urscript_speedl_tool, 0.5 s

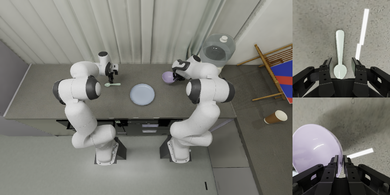R 296 1031 749, -27 96 11, 87 29 -39, 11. L -304 1048 746, 0 100 0, 10 0 -100, 40. Camera 1137, 2 88 47, 100 -2 0

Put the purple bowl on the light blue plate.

speedl(in_tool([-0.006, -0.004, 0.000, 0.00, 0.00, 0.00]), a=5) # right
rq_move(254) # right
speedl(in_tool([0.000, 0.000, 0.000, 0.00, 0.00, 0.00]), a=5) # left
rq_move(135) # left
